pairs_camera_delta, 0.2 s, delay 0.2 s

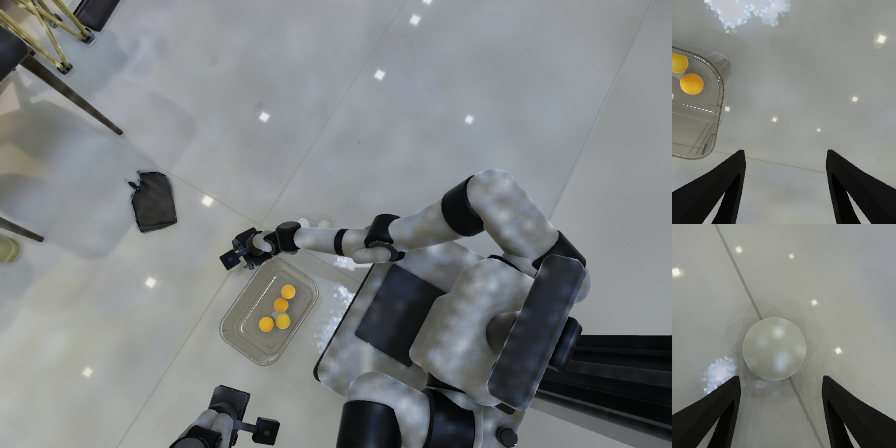R -275 98 1225, -57 40 72, -54 -84 4, 52. L -217 395 890, 0 26 97, -27 93 -25, 53. Camera 1239, 0 -25 -97

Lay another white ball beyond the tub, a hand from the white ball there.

R: position x=+2 y=-1 z=+2 rotation rx=+0.2 ry=-0.1 rz=-0.3 grip=+1 | L: position x=+0 y=+0 z=+0 grip=+1
